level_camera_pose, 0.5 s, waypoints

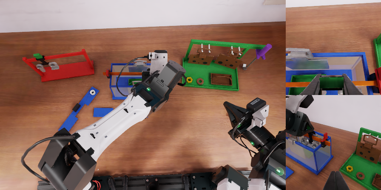R 259 545 172, -52 21 83, 85 0 53, 0. L 46 616 334, 1 62 79, 100 0 -1, 22. Camera 797, 0 94 35, 100 0 0
R565636293448521583585500553000 L512654334501562579600500499022

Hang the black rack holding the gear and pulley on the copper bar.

L511660334499563578600502500000
